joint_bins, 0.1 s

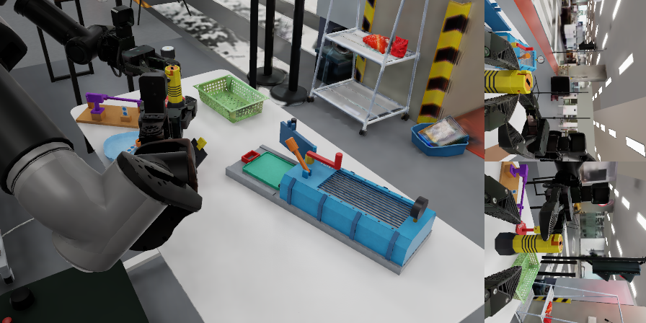R joints -42 -60 85 -120 -45 -16 -8, 385 32 227, 50 86 -9, 87 -50 1, 61. L joints -58 69 -97 -101 63 -37 -31, 411 82 254, 26 -96 0, -96 -26 -1, 33. Camera 63 -853 722, 40 70 -59, 87 -50 0

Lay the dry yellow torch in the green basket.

129 125 128 127 129 125 129 169 120 130 129 128 124 142 129 0
